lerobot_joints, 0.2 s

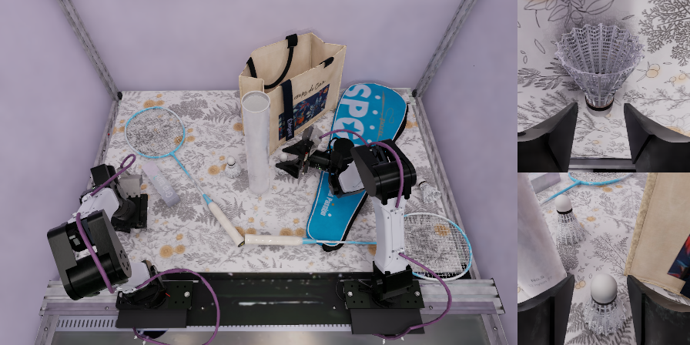R joints 15 129 50 78 -56 2, 409 -52 73, 33 94 -1, 94 -33 -3, 56. L joints 24 79 36 -34 4 21, 194 391 24, 24 2 -97, 5 -100 -1, 47. Camera -178 9 961, 51 1 -86, 0 -100 -2
{"right_j1.pos": 14.8, "right_j2.pos": 128.6, "right_j3.pos": 50.0, "right_j4.pos": 78.5, "right_j5.pos": -55.8, "right_j6.pos": 1.9, "right_grip.pos": 67, "left_j1.pos": 24.1, "left_j2.pos": 78.5, "left_j3.pos": 36.1, "left_j4.pos": -34.5, "left_j5.pos": 4.4, "left_j6.pos": 21.1, "left_grip.pos": 56}

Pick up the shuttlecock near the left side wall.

{"right_j1.pos": 9.9, "right_j2.pos": 117.4, "right_j3.pos": 43.1, "right_j4.pos": 70.1, "right_j5.pos": -55.9, "right_j6.pos": 0.2, "right_grip.pos": 67, "left_j1.pos": 24.0, "left_j2.pos": 79.3, "left_j3.pos": 36.3, "left_j4.pos": -33.1, "left_j5.pos": 4.7, "left_j6.pos": 21.0, "left_grip.pos": 56}
